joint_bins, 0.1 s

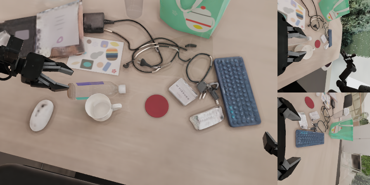R joints 22 -22 -42 -132 -6 55 59, 352 -429 182, 74 33 -59, 37 -93 -5, 107. L joints 15 48 10 -117 23 19 -74, 331 216 181, 9 -89 -46, -99 -14 7, 44. Camera 159 -61 810, 29 8 -95, 27 -96 0

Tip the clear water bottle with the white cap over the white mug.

128 128 128 128 128 128 128 255 123 129 118 119 109 150 128 105
